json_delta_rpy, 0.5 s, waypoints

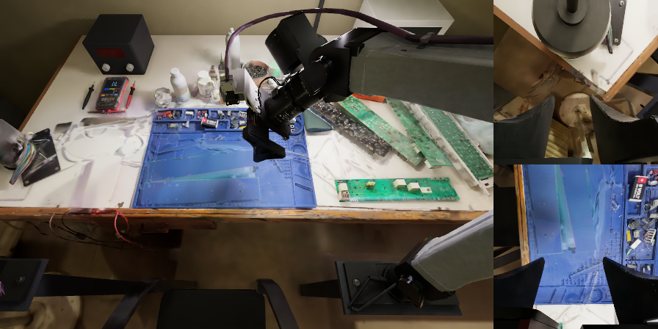R 273 -139 119, 0 66 -75, 100 -1 -1, 87. L 241 579 107, 34 -48 -81, -78 -63 4, 51. Camera -19 -122 524, 49 1 -87, 1 -100 0

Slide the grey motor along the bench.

{"right": {"position": {"x": -0.1, "y": -0.2, "z": 0.0}, "rotation": {"roll": -0.1, "pitch": 0.1, "yaw": -0.1}}, "left": {"position": {"x": 11.8, "y": -11.6, "z": -22.0}, "rotation": {"roll": -2.6, "pitch": -4.2, "yaw": -1.8}, "grip": 0.60}}
